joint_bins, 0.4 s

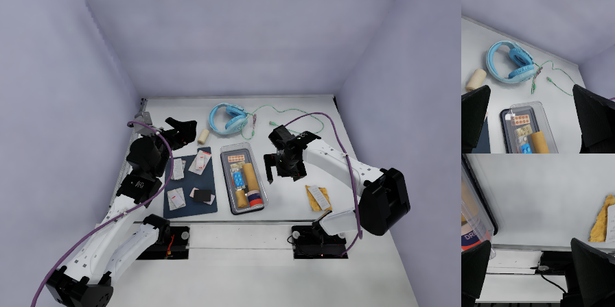R joints 32 84 62 -61 3 26, 200 -171 107, 12 2 -99, 10 -99 0, 96. L joints -21 43 40 3 -11 -39, 304 200 320, 98 -17 -1, -13 -77 62, 96. Camera -114 37 846, 51 0 -86, 0 -100 0

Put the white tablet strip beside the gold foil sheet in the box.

96 103 103 129 126 101 254 128 128 128 128 128 128 255
